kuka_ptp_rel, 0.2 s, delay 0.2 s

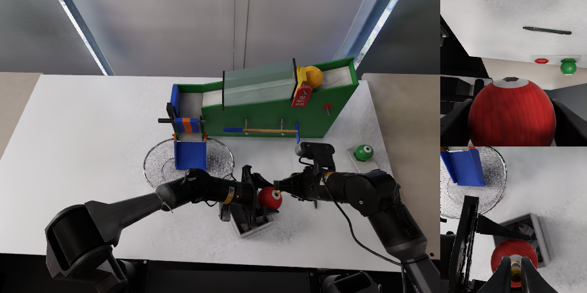R joints 23 64 -60 20 64 10, 222 -137 264, 31 42 -85, 17 -91 -38, 9. L joints -51 96 -55 91 -33 103, 206 -106 182, 5 -84 -54, 99 10 -8, 65. Camera 3 0 875, 46 5 -89, 6 -100 -2

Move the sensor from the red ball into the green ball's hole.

R: PTP_REL {A1 0.14, A2 0.06, A3 -0.03, A4 -0.07, A5 -0.20, A6 0.12}
R: GRIP(0.0)
L: PTP_REL {A1 -0.02, A2 0.05, A3 0.16, A4 -0.31, A5 0.07, A6 0.37}
L: GRIP(53.7)
